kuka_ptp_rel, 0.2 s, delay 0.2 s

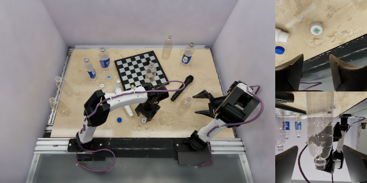R joints -42 101 63 -87 -37 37, 201 -324 136, 5 76 -65, -100 4 -2, 88. L joints -64 117 97 -70 -1 -28, 144 -26 91, -1 1 -100, -59 -80 -1, 53. Camera -161 1 968, 47 1 -88, 0 -100 -1

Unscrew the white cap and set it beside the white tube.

R: PTP_REL {A1 0.07, A2 -0.18, A3 -0.09, A4 0.26, A5 -0.08, A6 0.05}
R: GRIP(88.6)
L: PTP_REL {A1 0.00, A2 -0.02, A3 -0.05, A4 0.02, A5 0.00, A6 0.00}
L: GRIP(52.8)
